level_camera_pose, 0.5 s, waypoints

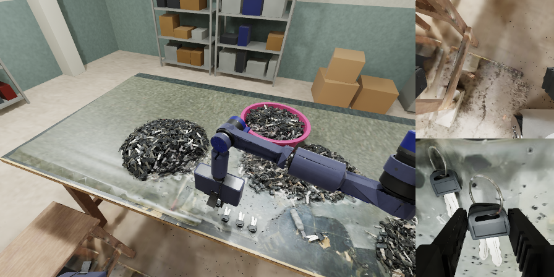R 37 615 363, 1 100 2, -89 0 46, 28. L -434 903 226, -1 86 51, 100 0 2, 82. Base. Camera 669, 0 66 75, 100 -1 0
R509654341501600502411500546028 L391726306499586551600500502082 B500500500

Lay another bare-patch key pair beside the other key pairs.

R505654339501600500409501542016 L392726307
